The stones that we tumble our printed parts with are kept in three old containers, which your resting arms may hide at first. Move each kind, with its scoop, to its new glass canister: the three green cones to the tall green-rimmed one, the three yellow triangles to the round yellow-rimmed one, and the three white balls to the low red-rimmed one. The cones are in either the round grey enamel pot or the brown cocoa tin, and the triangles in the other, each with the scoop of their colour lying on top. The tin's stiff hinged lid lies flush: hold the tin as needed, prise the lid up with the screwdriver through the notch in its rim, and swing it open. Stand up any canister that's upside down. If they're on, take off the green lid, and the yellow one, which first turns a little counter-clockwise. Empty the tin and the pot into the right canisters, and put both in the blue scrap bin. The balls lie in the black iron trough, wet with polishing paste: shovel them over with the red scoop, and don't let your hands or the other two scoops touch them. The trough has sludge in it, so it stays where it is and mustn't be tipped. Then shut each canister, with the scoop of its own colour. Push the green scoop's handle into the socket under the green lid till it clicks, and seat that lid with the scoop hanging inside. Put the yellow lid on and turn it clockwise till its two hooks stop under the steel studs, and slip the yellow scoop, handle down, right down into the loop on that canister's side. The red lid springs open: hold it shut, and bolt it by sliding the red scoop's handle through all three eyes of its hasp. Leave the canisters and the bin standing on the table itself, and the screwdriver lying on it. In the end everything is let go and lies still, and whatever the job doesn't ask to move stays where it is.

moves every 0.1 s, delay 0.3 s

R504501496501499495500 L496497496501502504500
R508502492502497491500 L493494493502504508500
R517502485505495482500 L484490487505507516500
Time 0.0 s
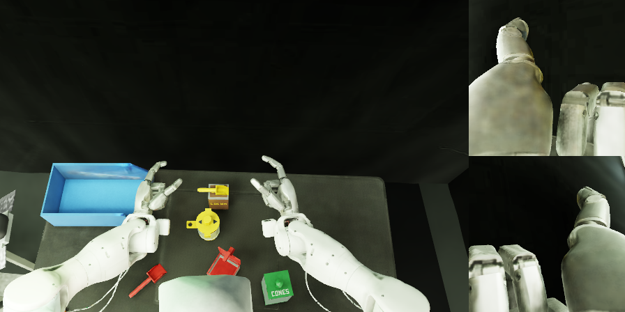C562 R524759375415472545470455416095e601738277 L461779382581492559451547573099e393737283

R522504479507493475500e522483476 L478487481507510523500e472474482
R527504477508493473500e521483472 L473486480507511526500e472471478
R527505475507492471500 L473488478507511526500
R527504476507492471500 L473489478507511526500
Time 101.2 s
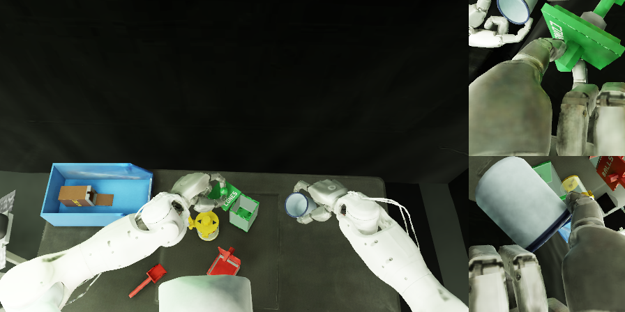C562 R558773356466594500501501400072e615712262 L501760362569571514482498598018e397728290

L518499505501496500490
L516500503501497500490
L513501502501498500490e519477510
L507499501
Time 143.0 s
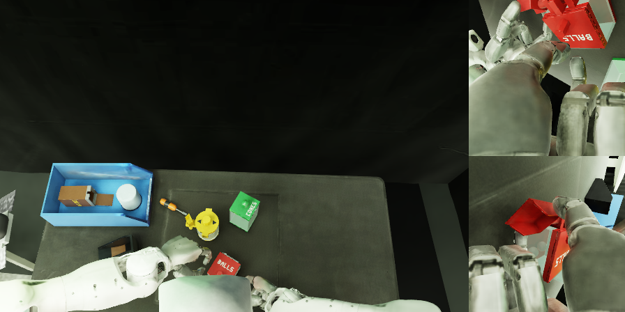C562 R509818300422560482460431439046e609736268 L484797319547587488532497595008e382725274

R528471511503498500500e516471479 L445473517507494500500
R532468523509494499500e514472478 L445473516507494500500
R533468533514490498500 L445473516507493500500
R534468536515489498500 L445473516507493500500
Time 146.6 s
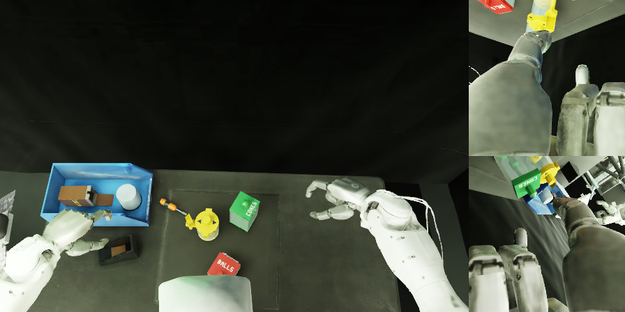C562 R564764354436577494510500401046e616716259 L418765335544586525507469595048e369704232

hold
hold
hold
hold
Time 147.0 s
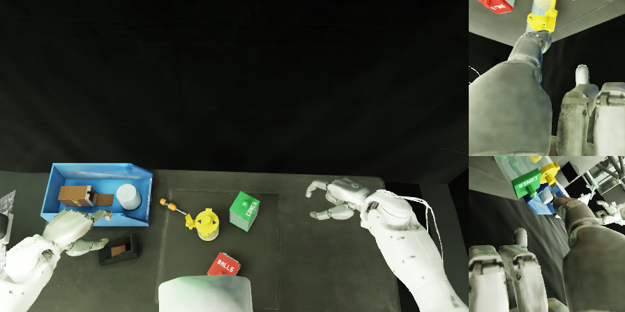C562 R564764354436577494510500401046e616716259 L418765335544586525507469595048e369704232

hold
hold
hold
hold
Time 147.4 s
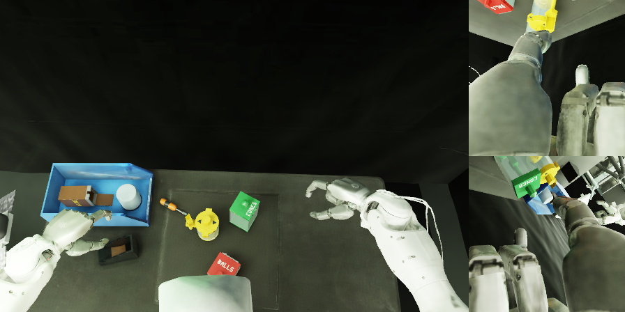C562 R564764354436577494510500401046e616716259 L418765335544586525507469595048e369704232

done
